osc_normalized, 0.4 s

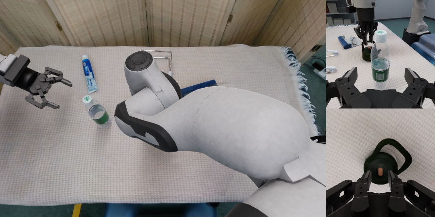R 502 56 112, 1 -1 -100, -82 -58 0, 32. L 515 358 198, -24 -89 -38, -96 26 0, 85. Camera 190 -19 858, 41 3 -91, 6 -100 0

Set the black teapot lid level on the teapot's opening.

[0.001, 0.003, 0.495, 0.001, -0.002, -0.003, -1.00, 0.000, 0.000, 0.000, 0.000, 0.000, 0.000, -1.00]
